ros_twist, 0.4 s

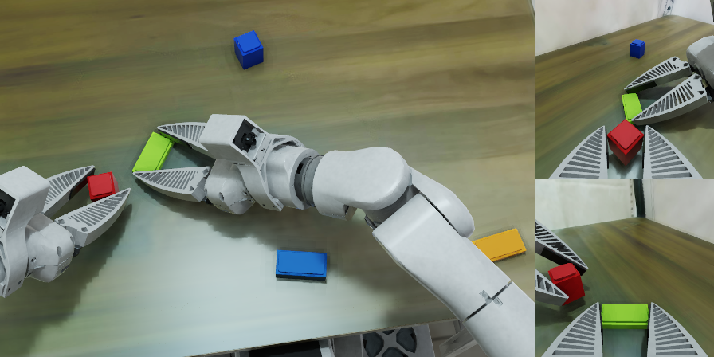R 431 128 19, 45 74 -50, 85 -52 0, 60. L 383 197 47, 59 -50 -64, -65 -76 -1, 47. Camera 37 39 882, 37 -5 -93, -15 -99 0

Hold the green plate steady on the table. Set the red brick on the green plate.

right_twist: {linear: {x: 0.000, y: 0.001, z: 0.000}, angular: {x: 0.00, y: 0.00, z: 0.00}}
right_gripper: {position: 0.056}
left_twist: {linear: {x: 0.069, y: -0.070, z: 0.073}, angular: {x: 0.02, y: 0.02, z: 0.25}}
left_gripper: {position: 0.043}
